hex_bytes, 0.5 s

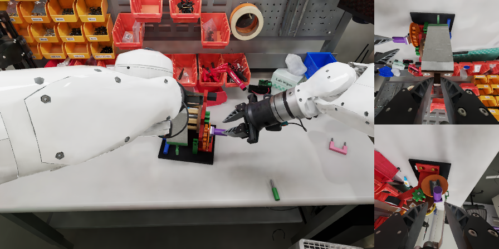R 111 486 436, -68 69 25, -15 20 -97, 34. L -30 381 439, 8 67 74, -99 0 11, 13. Camera 672, 0 74 67, 100 0 0

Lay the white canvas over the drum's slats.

8008008008008008009A680173A7E9857803850FFF
